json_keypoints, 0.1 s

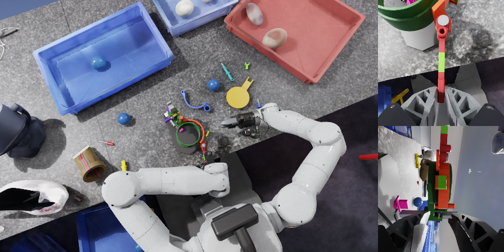R 395 -178 151, 23 97 3, -3 -3 100, 30. L 241 -34 169, 26 -4 -97, -27 -96 -3, 8. Camera 191 77 1257, 22 -10 -97, -41 -91 0
{"right": {"points": [367.4, -294.5, 146.8, 395.1, -177.0, 125.7, 393.9, -178.4, 175.6]}, "left": {"points": [209.7, -28.5, 284.4, 236.9, -47.0, 168.2, 244.4, -20.3, 169.0]}}

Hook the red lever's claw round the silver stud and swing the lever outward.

{"right": {"points": [367.1, -294.5, 146.7, 394.9, -177.1, 125.7, 393.7, -178.3, 175.1]}, "left": {"points": [209.7, -28.5, 284.4, 235.0, -53.3, 168.0, 246.3, -14.4, 169.2]}}
